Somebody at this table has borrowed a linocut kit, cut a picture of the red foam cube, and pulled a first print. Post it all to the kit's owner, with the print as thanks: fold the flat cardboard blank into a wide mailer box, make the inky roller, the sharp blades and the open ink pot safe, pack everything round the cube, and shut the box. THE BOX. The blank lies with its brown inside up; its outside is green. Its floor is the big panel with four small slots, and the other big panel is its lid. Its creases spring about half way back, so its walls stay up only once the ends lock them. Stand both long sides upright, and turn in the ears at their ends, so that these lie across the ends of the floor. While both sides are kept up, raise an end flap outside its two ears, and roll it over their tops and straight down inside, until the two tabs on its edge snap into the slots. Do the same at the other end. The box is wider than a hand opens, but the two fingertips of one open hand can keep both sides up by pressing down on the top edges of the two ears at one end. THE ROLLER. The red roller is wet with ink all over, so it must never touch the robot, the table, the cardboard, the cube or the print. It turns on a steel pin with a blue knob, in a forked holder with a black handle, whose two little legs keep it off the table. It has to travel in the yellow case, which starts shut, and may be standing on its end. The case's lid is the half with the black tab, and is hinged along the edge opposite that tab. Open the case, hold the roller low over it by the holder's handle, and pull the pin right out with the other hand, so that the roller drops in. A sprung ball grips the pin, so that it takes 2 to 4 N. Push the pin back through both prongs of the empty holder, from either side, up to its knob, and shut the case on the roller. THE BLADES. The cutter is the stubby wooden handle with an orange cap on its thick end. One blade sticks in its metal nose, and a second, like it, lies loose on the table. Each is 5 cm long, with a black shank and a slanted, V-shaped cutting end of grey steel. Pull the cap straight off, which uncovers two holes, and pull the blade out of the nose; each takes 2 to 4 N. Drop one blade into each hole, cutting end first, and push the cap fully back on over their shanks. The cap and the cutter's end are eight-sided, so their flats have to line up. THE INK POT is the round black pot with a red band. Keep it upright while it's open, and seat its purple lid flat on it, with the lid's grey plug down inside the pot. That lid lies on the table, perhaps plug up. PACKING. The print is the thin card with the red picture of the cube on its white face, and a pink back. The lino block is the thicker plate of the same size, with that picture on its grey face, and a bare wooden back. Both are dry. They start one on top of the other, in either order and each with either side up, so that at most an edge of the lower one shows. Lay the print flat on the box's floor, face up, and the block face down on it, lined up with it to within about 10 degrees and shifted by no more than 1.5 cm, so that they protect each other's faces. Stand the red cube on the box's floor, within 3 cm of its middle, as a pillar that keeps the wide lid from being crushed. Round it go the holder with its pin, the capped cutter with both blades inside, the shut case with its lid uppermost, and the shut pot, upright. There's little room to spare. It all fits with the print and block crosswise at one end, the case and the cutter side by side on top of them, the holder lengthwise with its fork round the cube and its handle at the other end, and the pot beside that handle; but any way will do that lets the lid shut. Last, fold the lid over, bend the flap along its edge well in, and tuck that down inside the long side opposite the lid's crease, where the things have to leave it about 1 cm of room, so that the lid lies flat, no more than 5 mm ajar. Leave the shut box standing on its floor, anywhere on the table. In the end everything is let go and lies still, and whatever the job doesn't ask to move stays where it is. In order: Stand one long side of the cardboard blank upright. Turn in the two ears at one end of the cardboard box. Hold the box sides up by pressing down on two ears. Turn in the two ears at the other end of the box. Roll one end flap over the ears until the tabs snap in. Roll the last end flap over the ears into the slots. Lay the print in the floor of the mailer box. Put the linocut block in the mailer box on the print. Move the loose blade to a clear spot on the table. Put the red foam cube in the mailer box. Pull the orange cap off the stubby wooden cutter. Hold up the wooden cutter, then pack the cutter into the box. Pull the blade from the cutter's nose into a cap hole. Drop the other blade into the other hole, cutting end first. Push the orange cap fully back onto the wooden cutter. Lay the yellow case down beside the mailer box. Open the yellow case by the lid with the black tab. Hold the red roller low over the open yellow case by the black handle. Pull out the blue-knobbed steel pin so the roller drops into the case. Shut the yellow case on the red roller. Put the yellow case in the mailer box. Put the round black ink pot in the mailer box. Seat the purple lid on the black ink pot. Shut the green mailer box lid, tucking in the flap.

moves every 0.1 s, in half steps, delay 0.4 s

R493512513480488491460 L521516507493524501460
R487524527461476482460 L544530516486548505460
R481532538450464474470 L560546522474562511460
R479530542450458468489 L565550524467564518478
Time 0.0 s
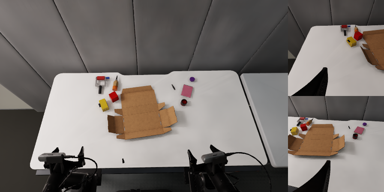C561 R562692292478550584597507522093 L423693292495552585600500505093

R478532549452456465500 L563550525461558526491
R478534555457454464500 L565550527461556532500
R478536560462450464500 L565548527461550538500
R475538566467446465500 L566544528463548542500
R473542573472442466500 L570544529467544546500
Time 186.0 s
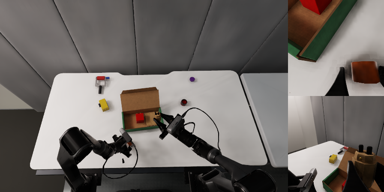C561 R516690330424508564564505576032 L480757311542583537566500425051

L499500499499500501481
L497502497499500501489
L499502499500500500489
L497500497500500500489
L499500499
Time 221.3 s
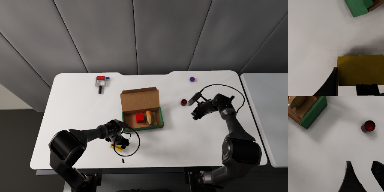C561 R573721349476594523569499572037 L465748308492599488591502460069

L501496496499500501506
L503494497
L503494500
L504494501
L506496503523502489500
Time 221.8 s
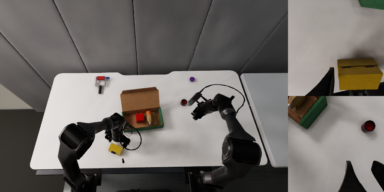C561 R573721349476594523569499572037 L463748306487596476592502460080

L506496503541502479500
L504500504557500473500
L503502511564500471500
L505500511566500470500
L505498514561500471500
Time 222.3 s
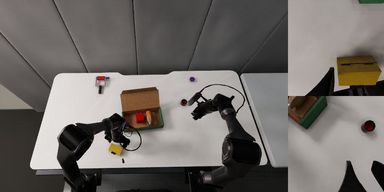C561 R573721349476594523569499572037 L463748305492599487592502460080

L510496507544502477500
L513496502523504483500
L513498499509504489500
L507500496502502493482
L506500494501502496482
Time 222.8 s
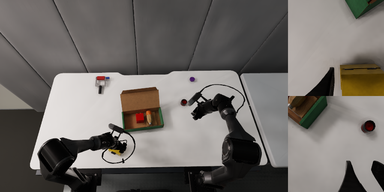C561 R573721349476594523569499572037 L463749308507596526592504462080

L503500494500502497491
L503500494
L501500496
hold
L500502503487500507500
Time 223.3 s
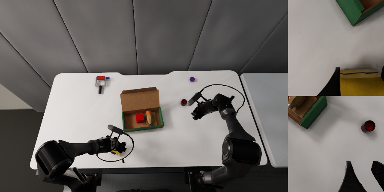C561 R573721349476594523569499572037 L464749309509595528592502462063

L501504501480500508500
L504506507463498516500
L500508506449498525500
L500508506439500529500
L500508500433500529500
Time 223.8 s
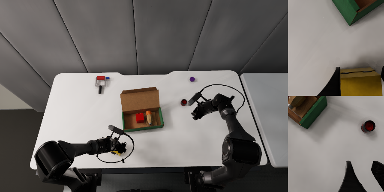C561 R573721349476594523569499572037 L465748308510596524591501459063

L499506499432500530500
L497504494453500520500
L496500490473500512500
L496500493489500505517
L497500497494498503517
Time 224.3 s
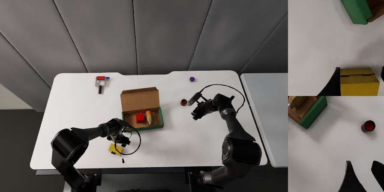C561 R573721349476594523569499572037 L466749310491598484591502460063

L499500499496498501509
hold
hold
hold
L503470506
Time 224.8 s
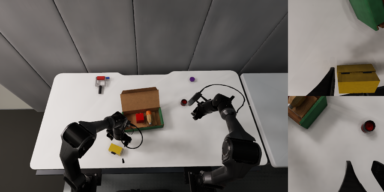C561 R573721349476594523569499572037 L465749309487597478591503459079

L507442513
L505448511
L504466507
L501486501
L501492501
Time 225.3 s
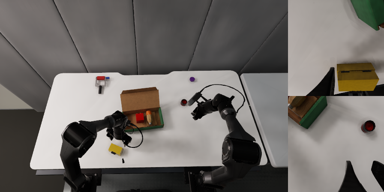C561 R573721349476594523569499572037 L466745310487596476592503460079

L501494501
L501494501
L501496501
hold
hold
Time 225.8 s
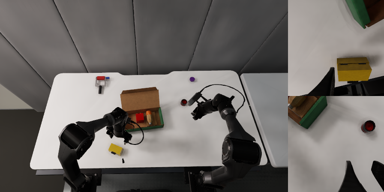C561 R573721349476594523569499572037 L466742311486596475592503460079

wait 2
L492508483519500490500
L485518467538498482500
L481526457554498475500
L482530459563498473500
L489522472551498478500
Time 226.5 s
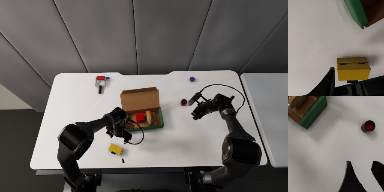C561 R573721349476594523569499572037 L465742310488597477592502460079

L496514482538498482500
L500510489527500485500
L499508487524500488500
L499510484521500488500
L499508484520500489500
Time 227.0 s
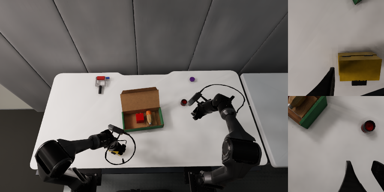C561 R573721349476594523569499572037 L461747302502599513593503463079

L502516490514502492500
L504524499507502496500
L507524502
L506522497
L500516494
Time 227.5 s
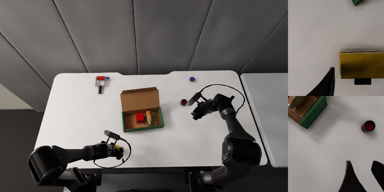C561 R573721349476594523569499572037 L459749300508596527593503464079

L499512493
L497510491
L496510490
L494510491
L494510491
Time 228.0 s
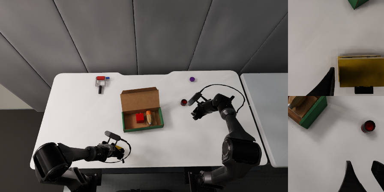C561 R573721349476594523569499572037 L461751302509595529593502463079

L496506493
L499504496
hold
hold
hold
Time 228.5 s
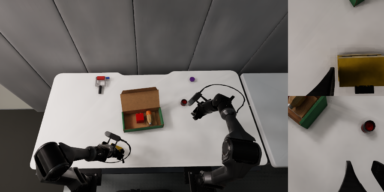C561 R573721349476594523569499572037 L461752301509596528593502463079

hold
L500500500500500500483
L500500500500500500483
L500500500500500500491
L500500500500500500494
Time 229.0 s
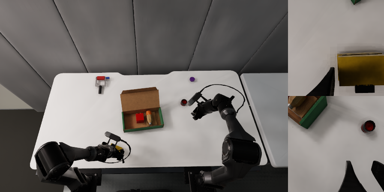C561 R573721349476594523569499572037 L461752300509596528593502463079

L500500500500500500494
L500500500500500500494
L500498500493500501504
L501498501487500504500
L501498501483500505500
L503498500482498507500
L503498500482498507500
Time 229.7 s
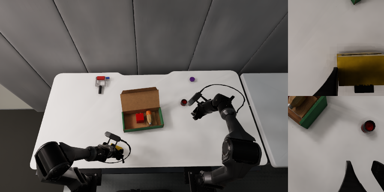C561 R573721349476594523569499572037 L461752300509596527593502462069

L503498500482498507500
L503496500469500514500
L501494501456500518500
L503492500446502522500
L503490497440502522500
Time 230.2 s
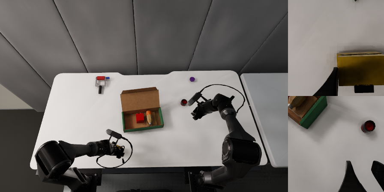C561 R573721349476594523569499572037 L461751300505599516593501463069

L501490496439502523500
L500490494439500523500
L502490493439500523500
L499490493439500523500
L497492489456502518500
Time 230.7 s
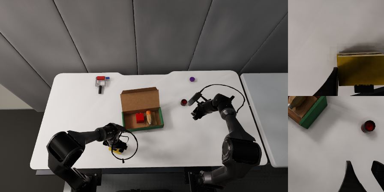C561 R573721349476594523569499572037 L462749303492598484593502462069

L496492487473502509500
L497494489489502503500
L500494494
L503494497
L503494497
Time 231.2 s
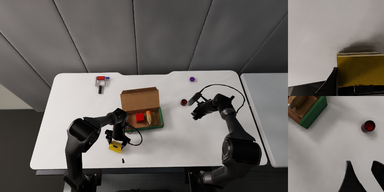C561 R573721349476594523569499572037 L462747303479586454593502462069

L503494497
L501496499
hold
hold
hold
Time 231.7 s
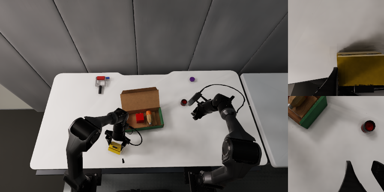C561 R573721349476594523569499572037 L461747302479585452593502462069

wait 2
L501496501
L501492501
L501492501
L501492501
L501494501
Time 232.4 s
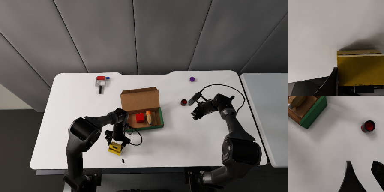C561 R573721349476594523569499572037 L461747302479585452593502462069

L501494501
L500494500
L500494500
hold
hold
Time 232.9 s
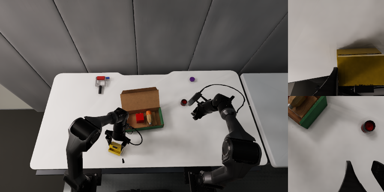C561 R573721349476594523569499572037 L462746302479585451593501462069

hold
hold
hold
hold
L499502499
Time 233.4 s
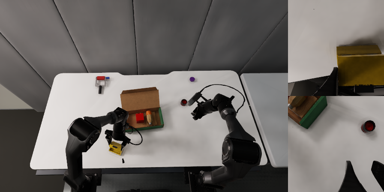C561 R573721349476594523569499572037 L462746302480585452593501463069

L499504499
L499504499499500501514
L499504499499500501511
L499504499499500501506
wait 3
L500504500523500492500
L500506503548498481500
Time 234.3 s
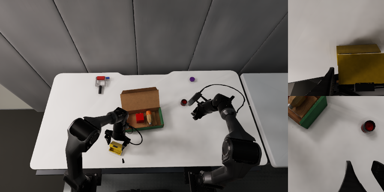C561 R573721349476594523569499572037 L462746302480586453593501463080

L503508509570498471500
L507508518578498469500
L510506521580498467500
L512504521581498466500
L514502520564498471500
L517498517549500475500
L518496516536500479500
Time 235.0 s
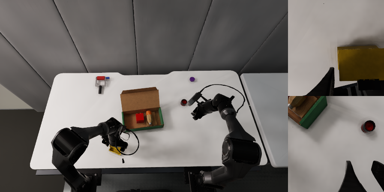C561 R573721349476594523569499572037 L461748301493599488593502464080

L517496509530500482500
L515496507529502481500
L513496504527502482500
L513496502519502485500
L514496497509502489500
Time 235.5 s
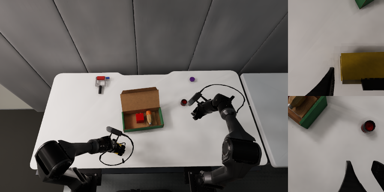C561 R573721349476594523569499572037 L461750304504597524594505466080

L514496495500502492500
L511498492497502494500
L509500492497502494482
L510498493497502494482
L507498493499502496491
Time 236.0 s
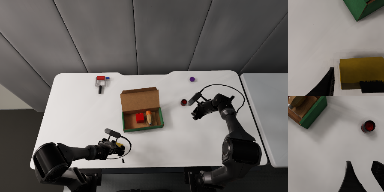C561 R573721349476594523569499572037 L461749306509593535594504466080

L504500496500502497494
L503500497499502499493
L501500499499500499493
L501500501493500501490
L503498506489498503490
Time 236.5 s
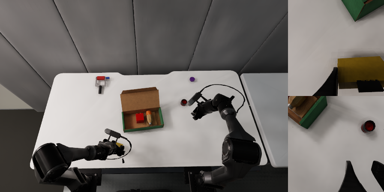C561 R573721349476594523569499572037 L462749305510593534594502466070

L506498509486500505504
L507496510483498505500
L505498511483498508490
L500498511481498510490
L500500514469498516504
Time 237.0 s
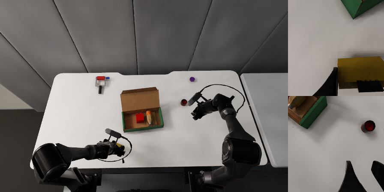C561 R573721349476594523569499572037 L463749305510595528593500464070

L501500518456500520500
L504500516446500522490
L504502513443500522490
L503502511442500523504
L503502511442500523500
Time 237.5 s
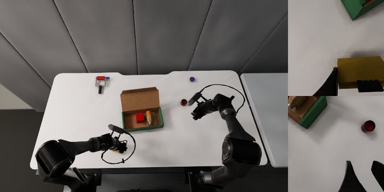C561 R573721349476594523569499572037 L464748308503599514594502465069

L503502509442500523500
L503504509442500523500
L497502503459500515500
L496500499477500508500
L496500496490498504514
